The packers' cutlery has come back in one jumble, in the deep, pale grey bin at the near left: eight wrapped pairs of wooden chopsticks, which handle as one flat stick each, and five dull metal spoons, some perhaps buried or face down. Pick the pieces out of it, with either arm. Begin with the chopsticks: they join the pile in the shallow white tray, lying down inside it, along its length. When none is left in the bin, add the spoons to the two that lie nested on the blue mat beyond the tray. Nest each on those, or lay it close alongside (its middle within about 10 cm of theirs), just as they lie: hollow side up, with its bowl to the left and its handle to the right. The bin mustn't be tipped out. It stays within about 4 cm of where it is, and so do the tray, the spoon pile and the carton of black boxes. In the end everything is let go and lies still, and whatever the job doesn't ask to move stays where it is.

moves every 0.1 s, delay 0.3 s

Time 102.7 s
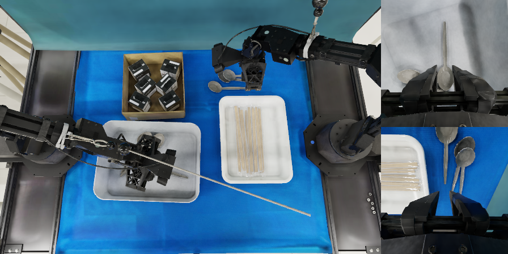C574 R543685345510600501499499600020 L471697272534594492473502404028

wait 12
L501503500
L502506499
L503507499
L503510499
L503511499
L503510498
L504510498
L504510498
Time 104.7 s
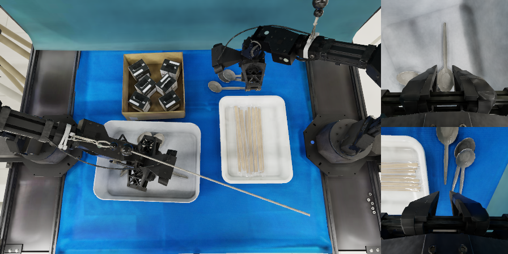C574 R542685345510600501499499600020 L472698272535593492474502404028

L504510498
L504507498
L504507498
L504508498
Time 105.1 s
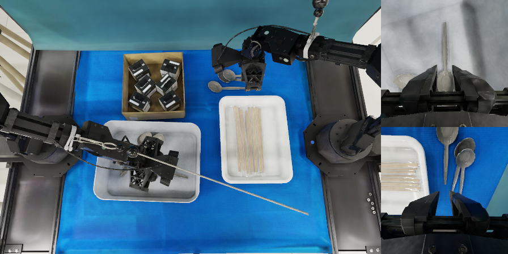C574 R542685345510600501499499600020 L472701272534594492474502404028

L505509498
L505507498
L505507498
L505507497
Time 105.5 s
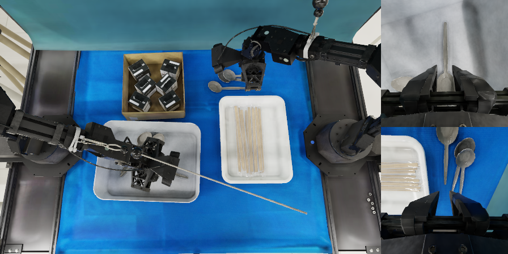C574 R542685345510600501499499600020 L473704272534594492474502404028

L505509497
L505508497
L505507497
L504506498
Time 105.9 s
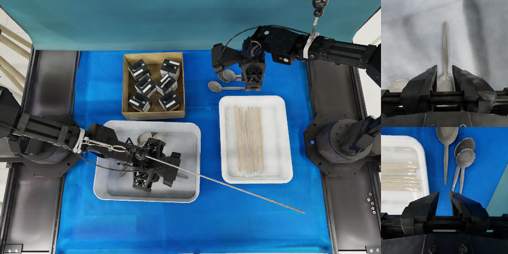C574 R542685345510600501499499600020 L473706272534594492474502404028

L504506498
L503506498
L503506498
L502507498
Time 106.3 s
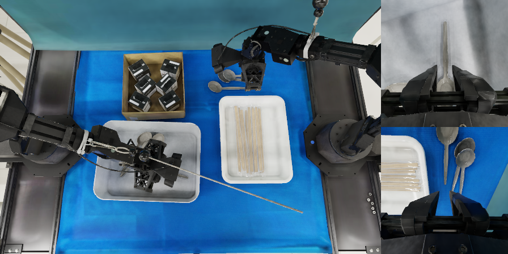C574 R542685345510600501499499600020 L474709271534594492474502404028

L502508498
L500500500
L500500500500500500500
hold
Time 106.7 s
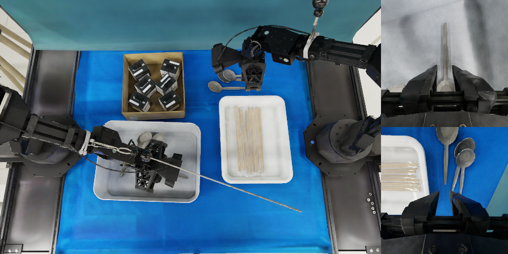C574 R542685345510600501499499600020 L475709271535593492474502404028

hold
hold
R499492491501500502500 L500502500500500500495
R499484481502500504500 L500503500500500501495
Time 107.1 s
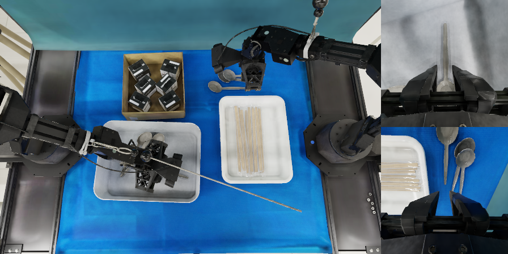C574 R542685345510600501499499600020 L475709271535593492474502404028

R499471462504498508500 L500503499500500501490
R499462448505497511500 L499504499500501501492
R499456440506495515500 L500503499500500501480
R500455438505493518500 L498504499500500502483
R501455439503492520500 L498504499500500502493
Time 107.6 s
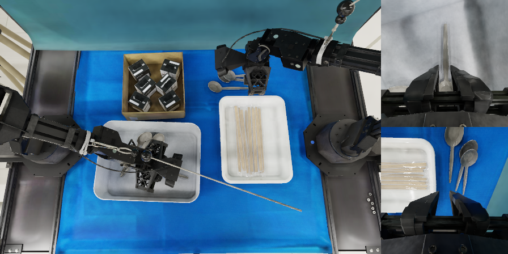C574 R542677337502600505499495600020 L475709271536593492474502404019

R500456440502492520500 L499504499500500501493
R500457440500491520500 L498493500500500501493
R499457439498490520500 L499482499
R499457440496489520500 L500463500
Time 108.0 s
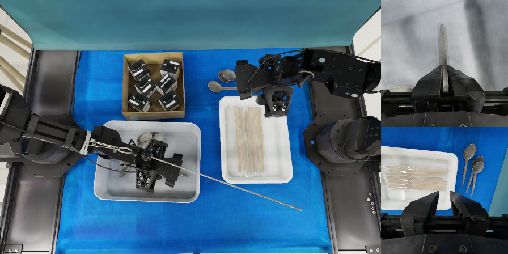C574 R542658316478597511493487599020 L475709271536593492473502404008

R499458440494488518500 L503448499
R498457439492487516500 L505432500
R495454439490487516500 L505422501
R494453441489488514500 L514423514500496499493
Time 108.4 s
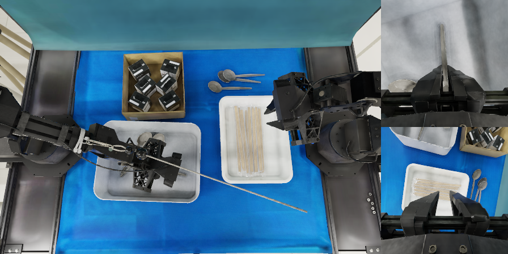C574 R544641295452588504484486598020 L473703271533594492473501404008

R494453441488488512500 L523430526500493500493
R495463452490490508500 L536449547501489501493
R494473463493493505500 L544463559500487500493
R493486480496497502500 L547475564500489500493
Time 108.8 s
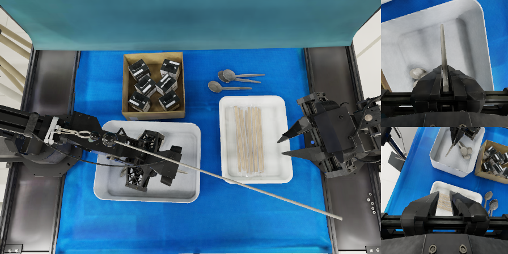C574 R545625274437576485470494595020 L476679273533594492474501403008

R493496489 L547480564500490500493
R492501496 L538483550500493499493
R493502497 L530486537500495498493
R492502497 L517490520500497498493
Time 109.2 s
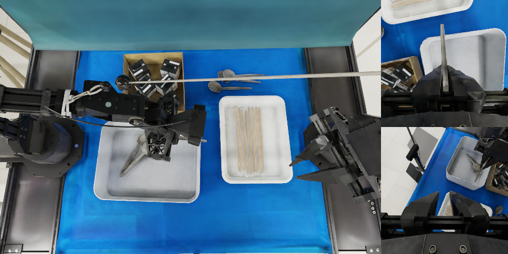C574 R545615264433570474463499593020 L489668292532595497487501401008

R492502497 L509492508
R494502498 L505494502
R497502498 L504494501
L505493502
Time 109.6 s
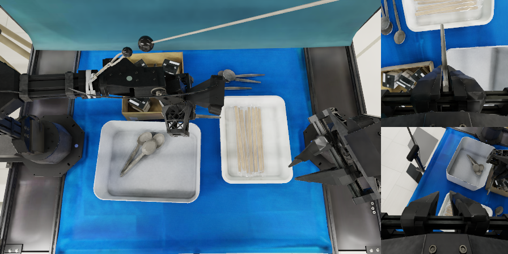C574 R544616263434570474463499593020 L497665304533595499493501400008

L503496502
L501497501
hold
hold
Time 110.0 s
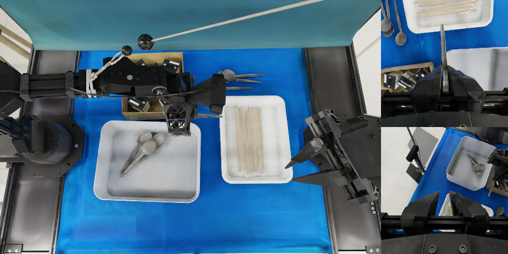C574 R543616263434570474463500593020 L498664304534594499493501400008

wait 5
L507503510500499501493
L513505519499498502493
L524511535498497502493
L532515546497496502493
L538518554497496501493
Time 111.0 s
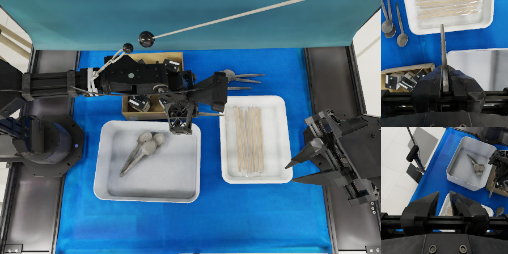C574 R543616263434570474463500593020 L499663305534594499493502400008

L540517557497496500493
L541518555497498499493
L541518554498499497493
L538530545499500496493
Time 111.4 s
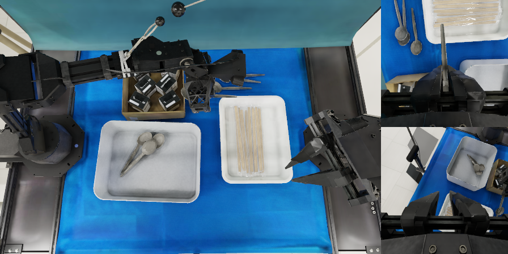C574 R543616263434570474463500593020 L511669323532595498498498400008

L535540537500500494493
L527550519500500496493
L521552506
L515541498
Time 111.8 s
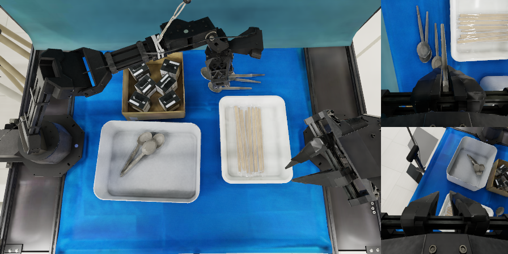C574 R543616263434570474463500593020 L525679342535594496499496400008

L511529494
L509519493
L508515492
L506507491
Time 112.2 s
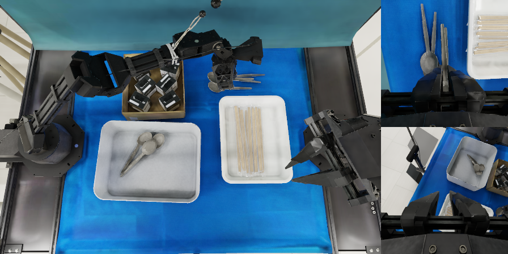C574 R543616263434570474463500593020 L530697348536593497500496400008

L505500490
L505495492500502498514
L504497492500502499513
L504496491500501499509
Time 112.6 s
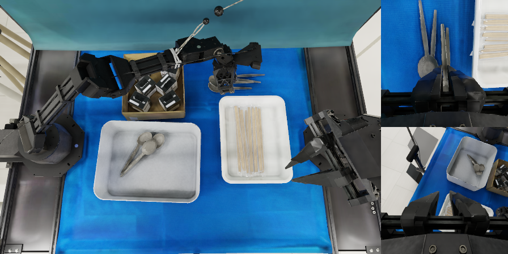C574 R543616263434570474463500593020 L531703348537593497501496400008

L503496492
L503495493
L501496496
L498484499
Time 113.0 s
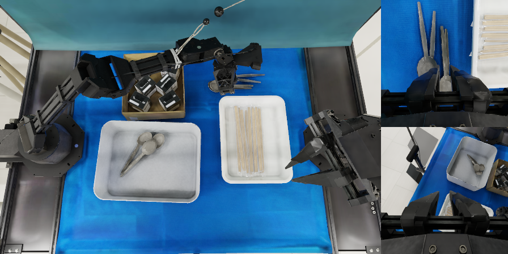C574 R543616263434570474463500593020 L532704347537593497500496400019

L494471502
L489447501
L484430501
L469437486500499501500
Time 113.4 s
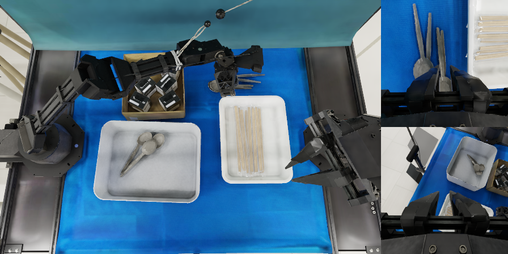C574 R543616263434570474463500593020 L532702345537593496498496400019

L455452471499499502500
L445473460496487509500
L442487451494475516500
L441497446496472519505
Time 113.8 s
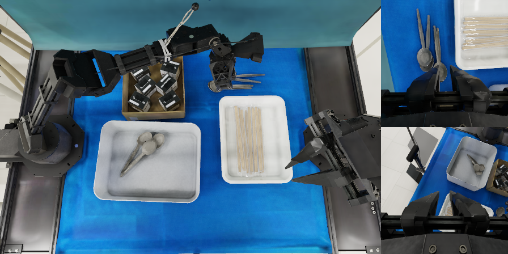C574 R543616263434570474463500593020 L527685343537593496498496400019

L440500445498475519505
L439501448501476518505
L438502451503477517500
L437503452507478516500
